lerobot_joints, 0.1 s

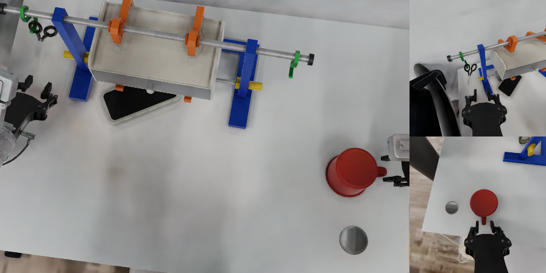R joints 83 67 -110 -78 32 -11 65, 383 -326 72, -7 49 -87, 99 14 0, 35. L joints 64 71 -40 -123 -67 15 11, 431 374 159, 86 -12 -49, -20 -97 -12, 31. Camera 129 14 1100, 25 3 -97, 13 -99 0
{"right_j1.pos": 83.2, "right_j2.pos": 66.5, "right_j3.pos": -109.9, "right_j4.pos": -77.7, "right_j5.pos": 31.9, "right_j6.pos": -11.4, "right_j7.pos": 65.1, "right_grip.pos": 50, "left_j1.pos": 63.9, "left_j2.pos": 71.2, "left_j3.pos": -40.1, "left_j4.pos": -122.5, "left_j5.pos": -67.4, "left_j6.pos": 14.9, "left_j7.pos": 10.6, "left_grip.pos": 44}

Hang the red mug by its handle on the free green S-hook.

{"right_j1.pos": 81.8, "right_j2.pos": 65.6, "right_j3.pos": -110.3, "right_j4.pos": -77.7, "right_j5.pos": 31.9, "right_j6.pos": -11.5, "right_j7.pos": 63.4, "right_grip.pos": 49, "left_j1.pos": 63.9, "left_j2.pos": 71.2, "left_j3.pos": -40.1, "left_j4.pos": -122.5, "left_j5.pos": -67.4, "left_j6.pos": 14.9, "left_j7.pos": 10.6, "left_grip.pos": 45}
